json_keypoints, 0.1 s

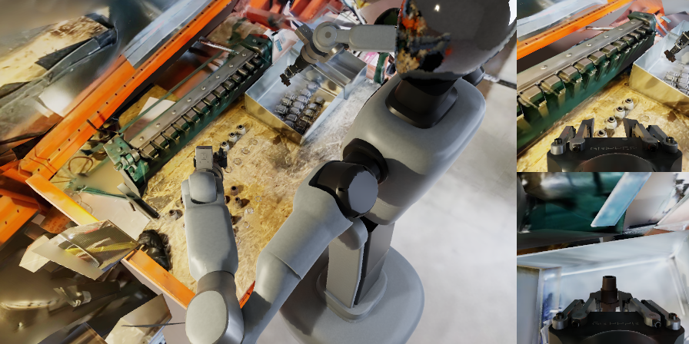R 537 -277 94, 45 9 -89, -4 -99 -12, 23. L 428 190 240, 57 -59 -58, -72 -69 0, 40. Camera -148 619 1277, 35 -38 -86, -74 -67 0
{"right": {"points": [482.3, -288.4, 200.9, 537.3, -256.0, 97.1, 535.7, -298.2, 91.8]}, "left": {"points": [359.7, 261.1, 309.3, 406.3, 169.8, 240.1, 449.3, 211.1, 240.3]}}

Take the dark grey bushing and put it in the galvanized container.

{"right": {"points": [489.4, -302.6, 179.5, 543.4, -283.1, 73.7, 542.4, -303.0, 71.4]}, "left": {"points": [359.7, 261.1, 309.3, 406.2, 169.8, 240.1, 449.3, 211.2, 240.2]}}
